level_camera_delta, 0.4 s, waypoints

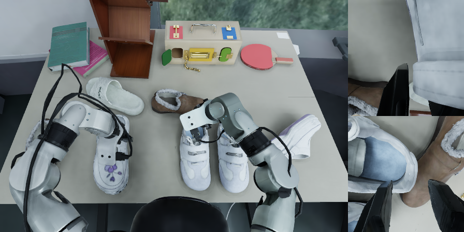R 77 571 293, -32 91 26, -39 -38 84, 38. L -159 581 222, 12 98 14, -98 10 16, 15. Camera 688, 0 88 47, 100 0 0

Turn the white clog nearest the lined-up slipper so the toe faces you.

R500500500500500500499 L503523505502502488485
